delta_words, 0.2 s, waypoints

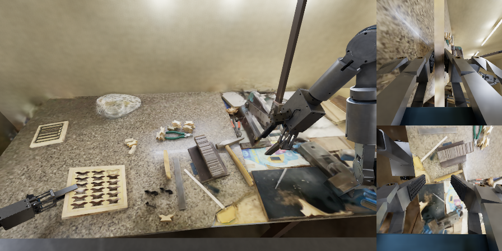R 265 479 387, -19 97 14, -1 -14 99, 59. L -482 716 338, 69 32 66, 33 -94 11, 18. Base. Camera 806, 0 71 71, 100 0 0

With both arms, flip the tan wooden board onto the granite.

R right 0 tipaway 0 open 1 L left 2 down 12 near 2 tipaway 1 tipright 2 close 18
